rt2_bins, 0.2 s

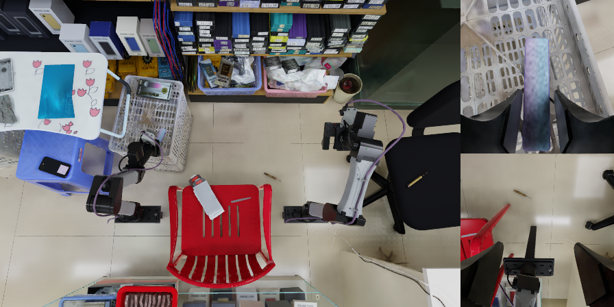R 274 -439 741, 48 1 -88, 1 -100 -1, 87. L 352 327 455, 83 -31 -47, -35 -94 0, 38. Camera -16 -5 1738, 23 -2 -97, 0 -100 2

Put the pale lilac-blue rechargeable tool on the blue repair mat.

0 128 128 128 128 128 128 0 128 128 128 126 128 129 207
